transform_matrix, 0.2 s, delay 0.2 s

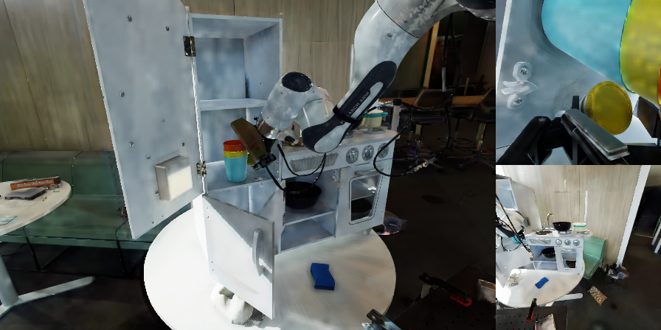R 690 162 -34, 68 1 -73, 72 19 67, 61. Camera -43 549 218, 85 -43 -31, -46 -89 -3
matrix: -0.143 0.716 0.683 0.690 0.982 0.191 0.006 0.162 -0.126 0.671 -0.730 -0.034; gripper: 0.061

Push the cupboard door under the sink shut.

matrix: -0.166 0.709 0.686 0.691 0.974 0.227 0.000 0.160 -0.156 0.668 -0.728 -0.034; gripper: 0.065
